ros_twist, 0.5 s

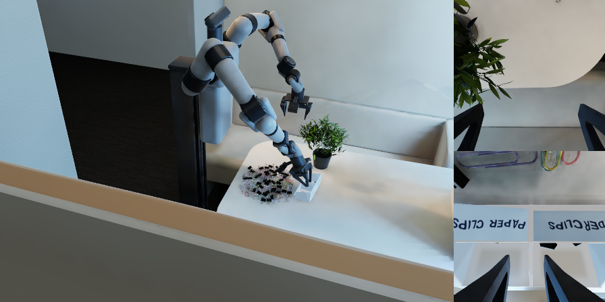R 464 -50 48, 48 -9 -87, 15 99 -1, 32. L 341 192 224, -2 2 -100, -100 -3 2, 89. Base. Camera 645 -1594 1248, -28 78 -56, 94 33 0

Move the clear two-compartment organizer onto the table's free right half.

right_twist: {linear: {x: -0.001, y: 0.001, z: -0.025}, angular: {x: 0.00, y: 0.00, z: 0.00}}
right_gripper: {position: 0.000}
left_twist: {linear: {x: 0.000, y: 0.000, z: 0.000}, angular: {x: 0.00, y: 0.00, z: 0.00}}
left_gripper: {position: 0.089}
cmd_vel: {linear: {x: 0.000, y: 0.000}, angular: {z: 0.000}}
